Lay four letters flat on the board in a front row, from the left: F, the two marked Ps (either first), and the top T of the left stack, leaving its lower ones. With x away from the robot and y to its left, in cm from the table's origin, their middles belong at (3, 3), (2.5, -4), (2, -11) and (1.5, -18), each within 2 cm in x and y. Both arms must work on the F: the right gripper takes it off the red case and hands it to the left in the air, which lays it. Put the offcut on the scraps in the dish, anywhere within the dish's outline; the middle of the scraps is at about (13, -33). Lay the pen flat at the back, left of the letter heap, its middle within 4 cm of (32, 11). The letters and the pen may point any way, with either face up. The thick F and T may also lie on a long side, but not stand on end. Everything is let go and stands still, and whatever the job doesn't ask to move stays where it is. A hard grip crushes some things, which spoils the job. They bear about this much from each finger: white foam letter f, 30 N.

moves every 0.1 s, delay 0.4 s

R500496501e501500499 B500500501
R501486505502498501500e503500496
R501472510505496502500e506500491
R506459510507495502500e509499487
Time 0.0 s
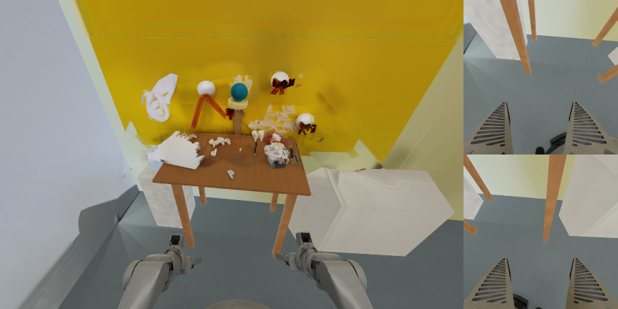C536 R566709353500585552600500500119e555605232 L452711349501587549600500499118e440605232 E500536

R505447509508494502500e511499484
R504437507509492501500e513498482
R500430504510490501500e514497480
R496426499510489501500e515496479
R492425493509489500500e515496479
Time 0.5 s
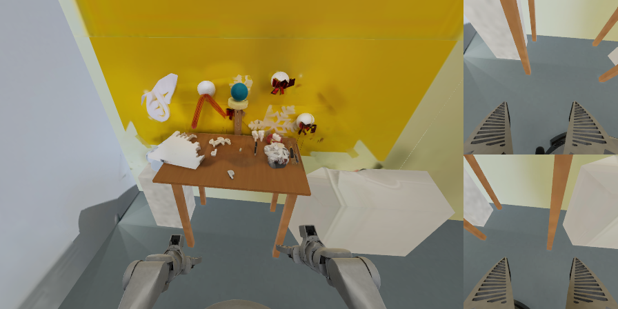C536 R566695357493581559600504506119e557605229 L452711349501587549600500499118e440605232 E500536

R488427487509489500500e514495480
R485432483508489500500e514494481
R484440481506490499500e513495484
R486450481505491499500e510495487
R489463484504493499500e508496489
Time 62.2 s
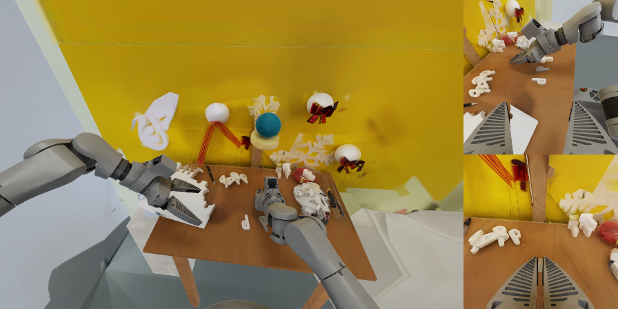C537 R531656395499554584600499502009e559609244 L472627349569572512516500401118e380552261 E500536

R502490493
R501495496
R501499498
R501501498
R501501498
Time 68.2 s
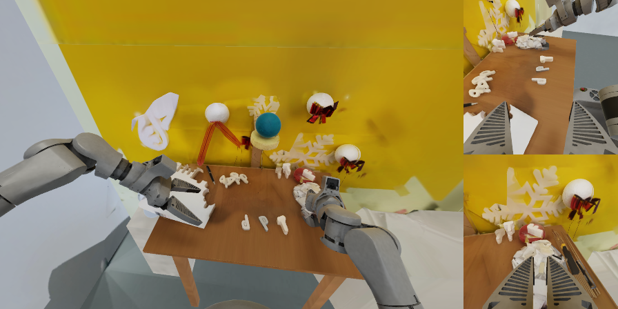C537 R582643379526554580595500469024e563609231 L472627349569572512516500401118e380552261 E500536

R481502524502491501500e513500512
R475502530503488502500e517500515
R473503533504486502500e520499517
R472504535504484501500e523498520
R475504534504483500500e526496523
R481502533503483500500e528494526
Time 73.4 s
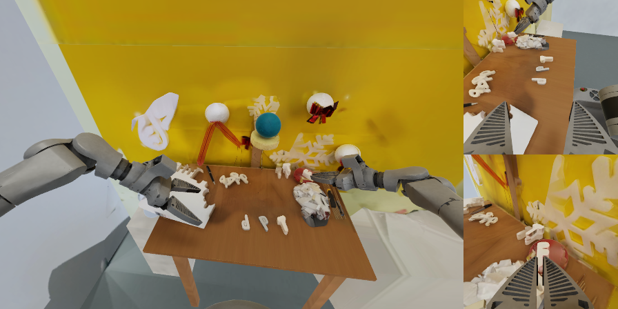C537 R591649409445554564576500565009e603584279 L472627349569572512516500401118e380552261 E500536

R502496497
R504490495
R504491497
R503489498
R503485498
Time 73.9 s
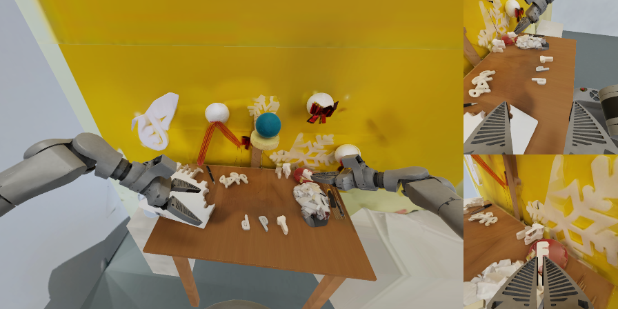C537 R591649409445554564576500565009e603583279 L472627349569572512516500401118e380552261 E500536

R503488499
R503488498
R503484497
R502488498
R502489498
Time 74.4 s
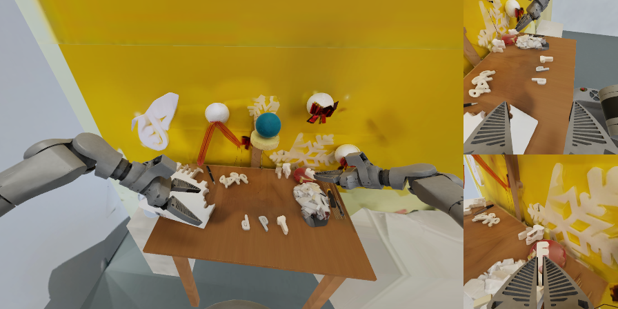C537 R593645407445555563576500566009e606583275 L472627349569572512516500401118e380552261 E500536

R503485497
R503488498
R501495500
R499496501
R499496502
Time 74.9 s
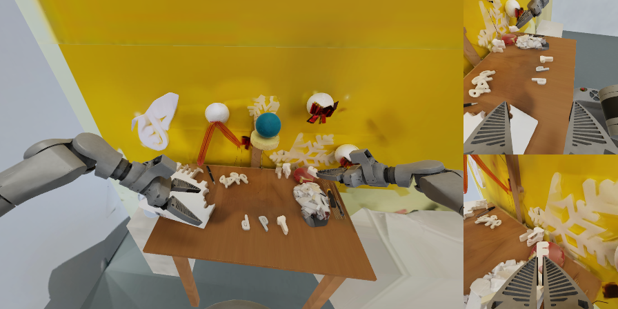C537 R594641405445555563576500565009e609581273 L472627349569572512516500401118e380552261 E500536

R499496502
R500495502
R500496502
R500497501
R500497501
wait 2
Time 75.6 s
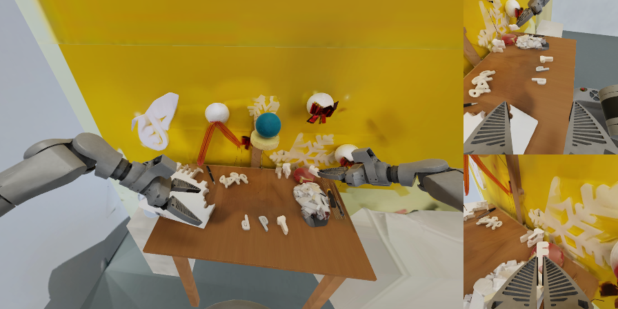C537 R594639404445555563576500565009e611581272 L472627349569572512516500401118e380552261 E500536

hold
R493500500500499500500e500500499
R475500500501495500500e498501502
R451503497501489500500e496501506
R428501495502484500500e494500510
R412497491502480500500e492499513
R401495483503477500500e491499516
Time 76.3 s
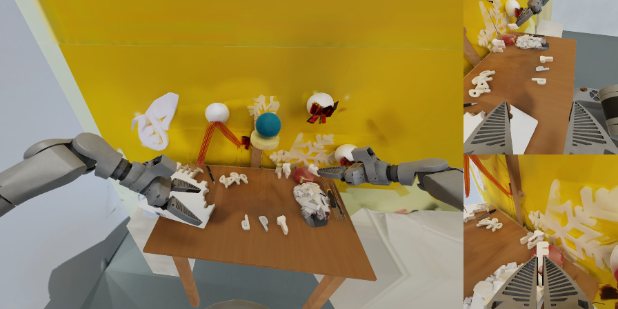C537 R592639405444554563575500566009e610581272 L472627349569572512516500401118e380552261 E500536

R397494474503475501500e491497517
R398496463502474501500e491496518
R406495457503474500500e492494518
R415495450502474500500e493493517
R429496447501476501500e494492516
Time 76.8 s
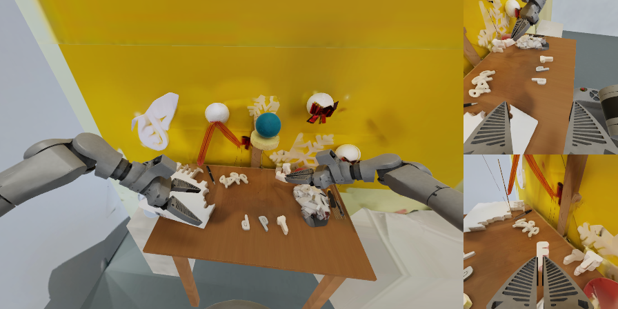C537 R552642396427554542550500587009e607581277 L472627349569572512516500401118e380552261 E500536

R443497450501479501500e496492514
R458498456501483500500e497493511
R470497466501487500500e498494508
R482498478500492500500e499496505
R492498491501496500500e499498503
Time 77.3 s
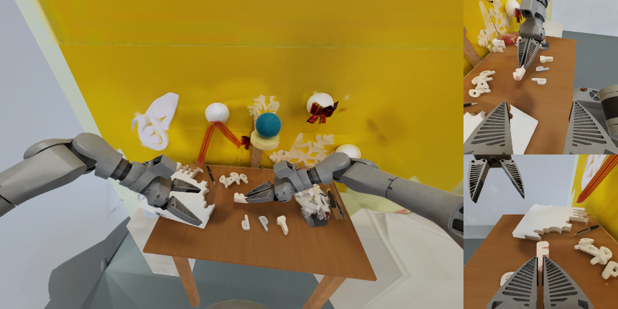C537 R507645367416554503504501600008e604578284 L472627349569572512516500401118e380552261 E500536

R497499497
R498501497
R499502497
R499502497
R499502497
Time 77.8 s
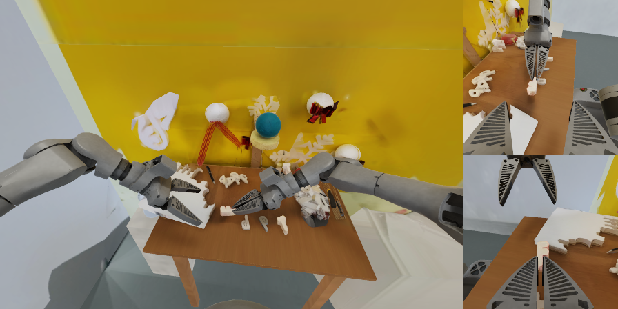C537 R499644358417555493492500600008e603576287 L472627349569572512516500401118e380552261 E500536

R500501498
hold
hold
hold
hold
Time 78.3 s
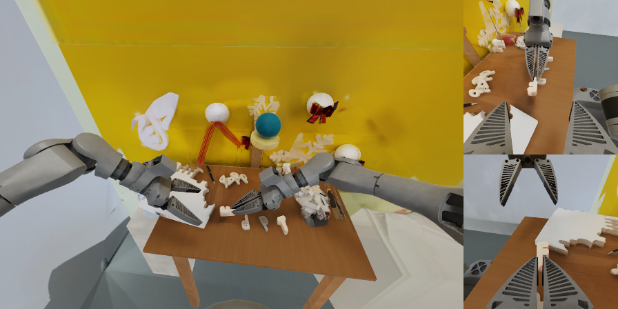C537 R499644357416555493492500600008e603576287 L472627349569572512516500401118e380553262 E500536

L502503502e501502504
L508509506499500500500e504506511
L516515514e508509520
L523518520500500501500e512511528
L527520522501502502500e516510533
L529518522502503503500e518506535
L527515521503503504500e517502533
L521510518503503504500e515500527
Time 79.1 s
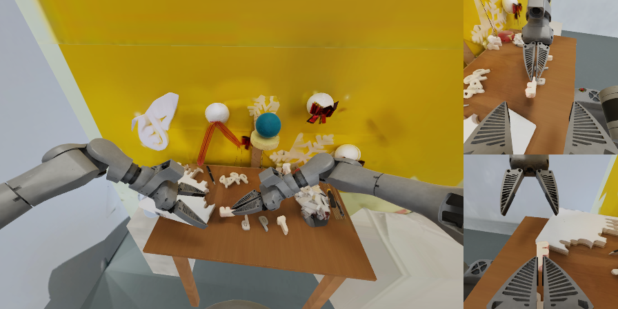C537 R499644357417555493491500600008e603576287 L479635350568572508515497401118e383555268 E500536

L512504514503502503500e510498518
L504499510e504498508
L499498506
L499500504
L499500503
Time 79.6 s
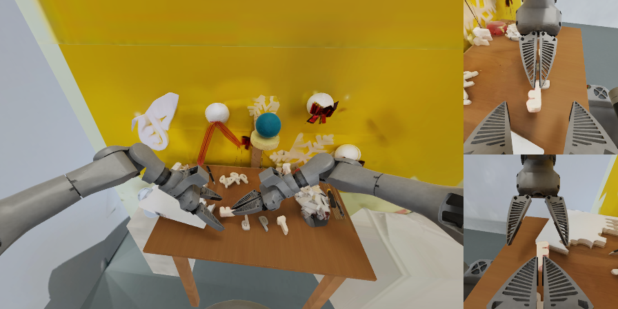C537 R499644357417555493491500600008e603576287 L490645355565576505510499400118e390558281 E500536

L498500503
L498500503
L499500502
hold
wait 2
L500500500500500500460
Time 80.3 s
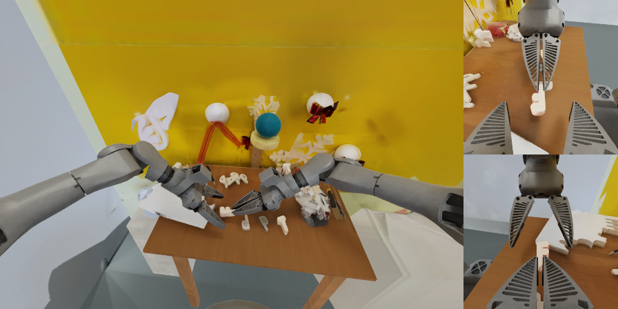C537 R499644357417555493491500600008e603576287 L491644357564576506509500400118e391558283 E500536

L500500500500500500460
L500500500500500500460
L500500500500500500460
L500500500500500500470
L500500500500500500495
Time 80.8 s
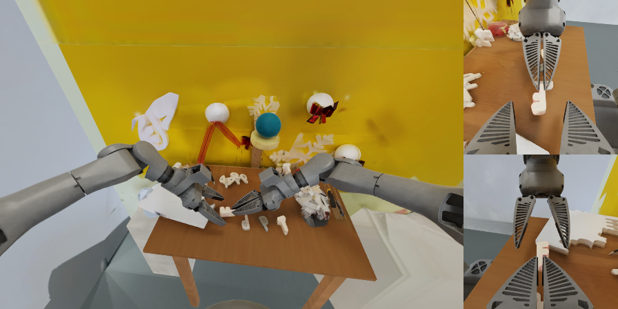C537 R499644357417555493491500600008e603576287 L491645357564577506510500400086e391558283 E500536

hold
hold
hold
hold
hold
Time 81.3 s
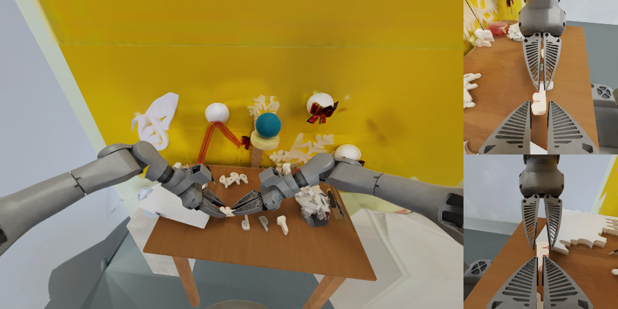C537 R499644357417555493491500600008e603576287 L491645357564577506510500400033e391558283 E500536

hold
hold
hold
L500499500500500500495
L500499500500500500495
L500500500500500500492
L500500499500500500492
L500500499500500500494
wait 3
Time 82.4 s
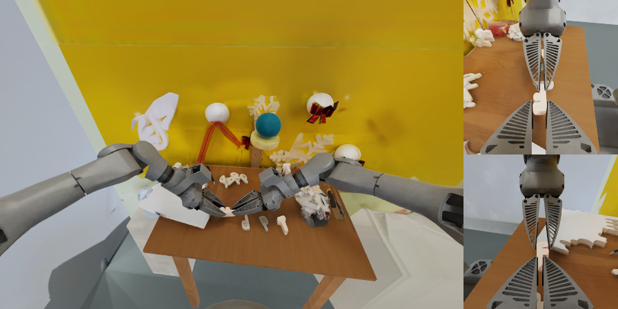C537 R499644357417555493491500600008e603576287 L491645357564577507510500400025e391558283 E500536

L500500499499500500507
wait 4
R500500501500501500524
R500500501500501500524
R500500499499500500513
hold
hold
hold
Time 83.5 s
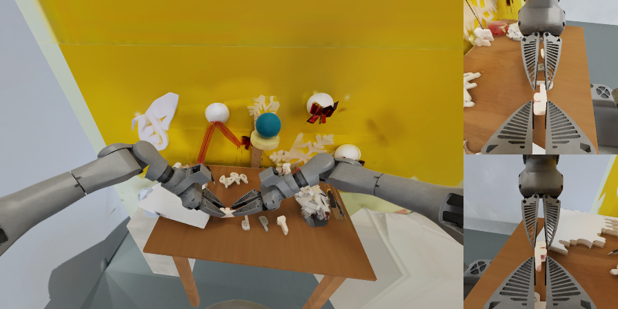C537 R499644357417555493492499600025e603576287 L490645357564577506510500400023e391558283 E500536

hold
R503497500 L500504501
R506495500 L500510501
R509493501 L500512502
R508491502 L500514501
R508491502 L500514501
R508491502 L500514500
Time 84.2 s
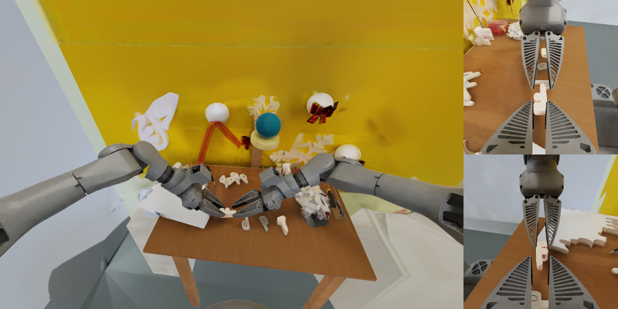C537 R500644357417555493492500600032e604576287 L490646357564577506510499401023e391558283 E500536

R507490502501501501500 L500514501
R505488502501502501500 L500514500
R504488501501503500500 L500513500
R504490501500504500500 L500514500
R505490501500503500500 L500511500
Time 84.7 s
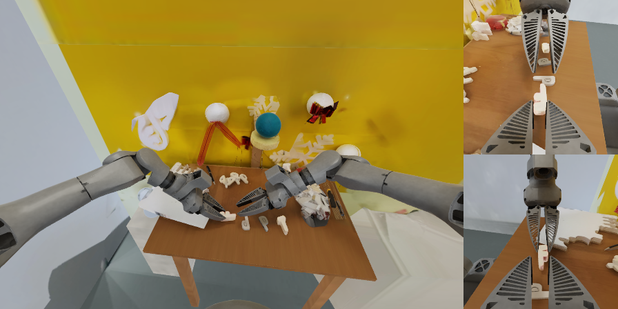C537 R504642357417555493492501600032e606574286 L490652358564577506510499401023e392560284 E500536

R505491500500503500500 L500507500
R505490500500504500500 L500503500501501500519
R505490500500503500500 L500502500501501500519
R505491500500503500500 L500502499501500500511
R505490501500504500500 L500502499
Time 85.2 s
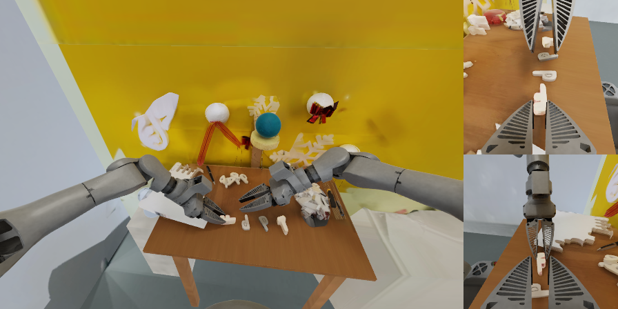C537 R506636358416555498497500600032e611571283 L490657358564577506510499401023e394563284 E500536

R505491500500503500500 L498495499
R505491499500503500500 L495489500
R503494500 L495492499
R503495500500502500500 L496491498
R503492500500503501500 L496487498
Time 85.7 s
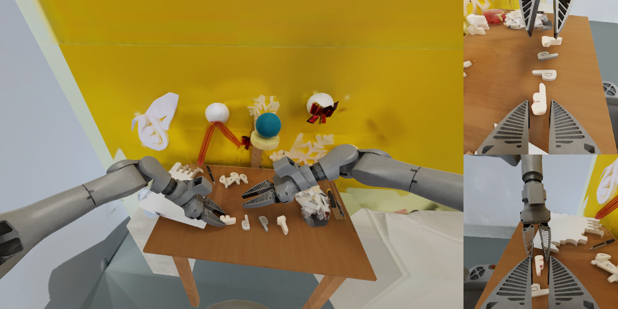C537 R509631358416555503503500600032e615568280 L490658358564576506510500400040e394563284 E500536

R503494499 L497490499
R503495499500502500500 L496490499
R503492500500503500500 L495487498
R503494500 L496490499
R503494500500502500500 L497490499
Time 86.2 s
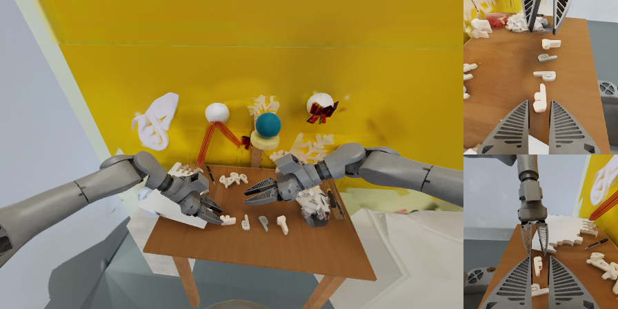C537 R510628358416554507508500600032e618566277 L488653358564577507510501400040e391560282 E500536

R503492500 L496487499
R503494500500502500500 L497490499
R501497500 L499495499e498493501
L500497498e499494502
L500496502
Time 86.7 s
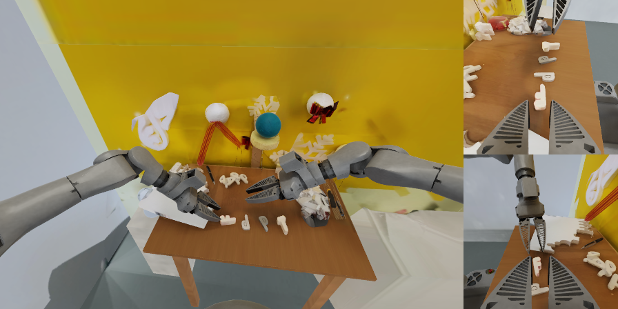C537 R512625359417554509511500599032e620564275 L486649358564577507510501400040e390558282 E500536

L502497501
L502498500
L502498500
L502498500
hold
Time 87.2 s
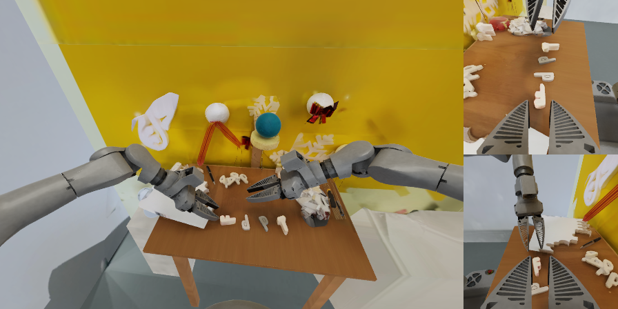C537 R512624359417554511513500599032e621563274 L485647357564577506510500400040e389556281 E500536

hold
hold
hold
hold
hold
hold
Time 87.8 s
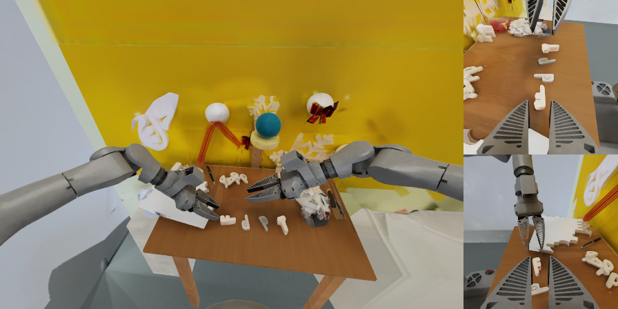C537 R512624359417554511513500599032e621563274 L485647357564577506510500400040e389556281 E500536

hold
hold
hold
hold
hold
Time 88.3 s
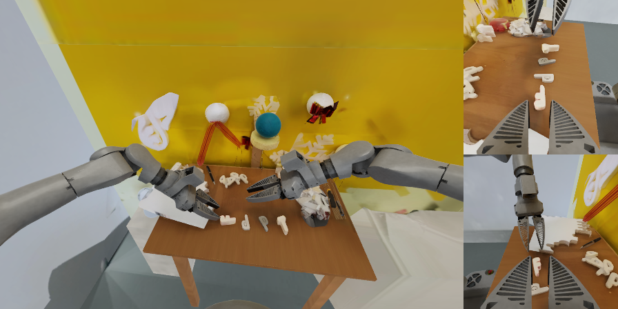C537 R512624359417554511513500599032e621563274 L485647357564577506510500400040e389556281 E500536

hold
hold
hold
hold
hold
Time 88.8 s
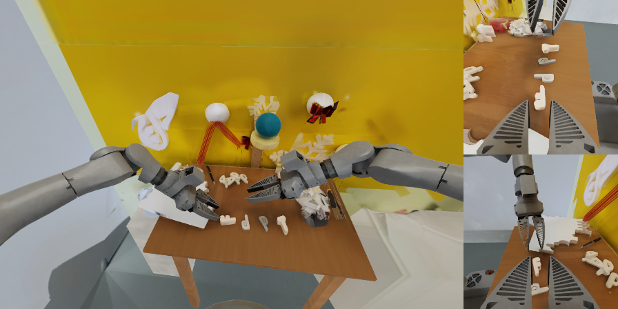C537 R512624359417554511513500599032e621563274 L485647357564577506510500400040e389556281 E500536

done
